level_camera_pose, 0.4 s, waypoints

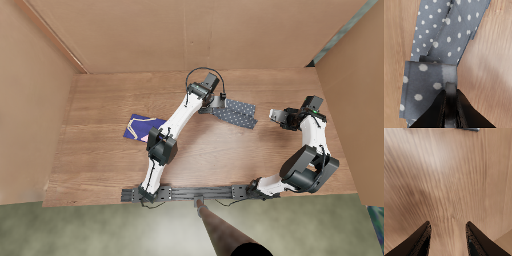R 468 810 334, 7 92 39, 20 -40 90, 39. L 71 779 393, 23 95 23, 4 23 -97, 12. Camera 930, -1 94 33, 100 1 0
R617703333507592539520460590039 L518695348523595523504523403012

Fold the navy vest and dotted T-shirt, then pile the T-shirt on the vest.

R617703333507592539520460590040 L515711350526595517496519402000
